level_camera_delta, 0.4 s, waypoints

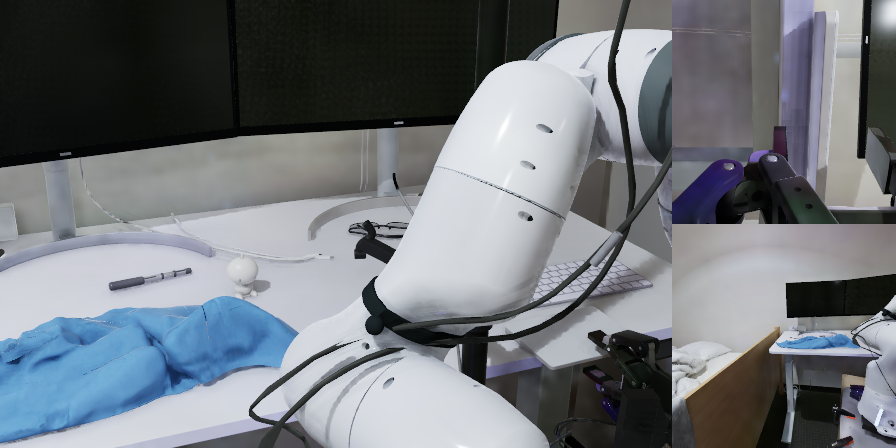R 356 560 953, -40 -2 92, 1 -100 -1, 50. Camera 567, 0 36 93, 100 0 0

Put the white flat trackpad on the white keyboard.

R501503512498502499456
